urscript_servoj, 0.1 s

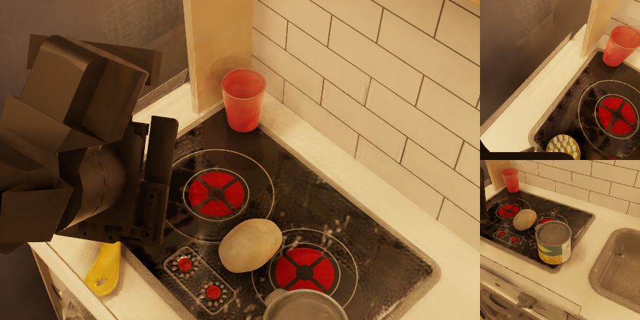R joints 14 86 38 -1 -17 -17, 318 115 18, 55 43 -72, 60 -80 -1, 62. Camera 139 -238 556, 43 47 -77, 73 -68 0
servoj([0.2395, 1.4933, 0.6609, -0.0146, -0.2887, -0.2933])
rq_move(42)

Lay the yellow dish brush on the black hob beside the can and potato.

servoj([0.2382, 1.4967, 0.6636, -0.0110, -0.2778, -0.2759])
